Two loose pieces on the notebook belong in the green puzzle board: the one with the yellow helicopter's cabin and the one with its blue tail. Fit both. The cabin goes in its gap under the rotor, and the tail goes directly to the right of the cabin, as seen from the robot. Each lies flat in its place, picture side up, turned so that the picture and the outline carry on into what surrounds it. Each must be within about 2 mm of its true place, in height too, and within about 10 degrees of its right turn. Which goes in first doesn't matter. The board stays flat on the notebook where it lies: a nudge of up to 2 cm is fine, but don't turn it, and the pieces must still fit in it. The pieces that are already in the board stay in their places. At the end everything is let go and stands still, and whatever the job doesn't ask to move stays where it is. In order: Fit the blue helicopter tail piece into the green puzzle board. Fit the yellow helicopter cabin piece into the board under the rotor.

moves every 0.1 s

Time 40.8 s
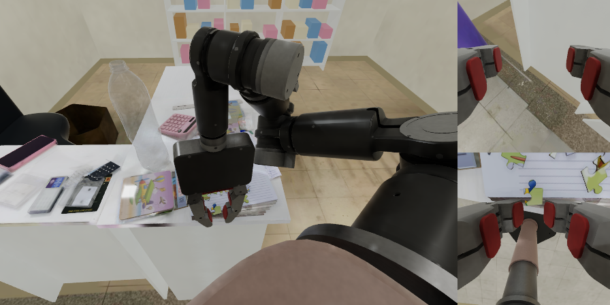C545 R493630322500600500598500520028e525569350 L321690272449568554574502567105e411624170 E456545

R500500500500500500490
hold
hold
hold
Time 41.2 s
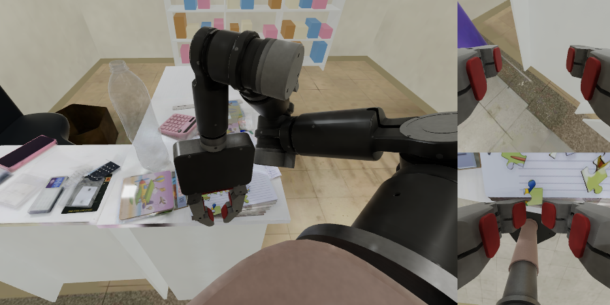C545 R493630322500600500598500520020e525569350 L321690272449568554574502567105e411624170 E456545

hold
hold
hold
hold
